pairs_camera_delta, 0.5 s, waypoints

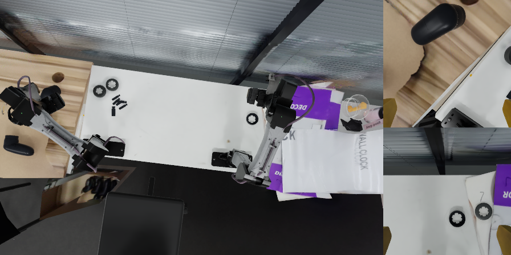R 291 -131 1123, -1 -39 92, 99 12 6, 94. L -579 -80 1128, -22 -14 97, 86 -50 12, 94. Camera 1390, 8 -9 -99

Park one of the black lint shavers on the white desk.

R: position x=+0 y=+0 z=+0 | L: position x=-146 y=+125 z=+59 rotation rx=-5.7 ry=+6.6 rz=-32.4
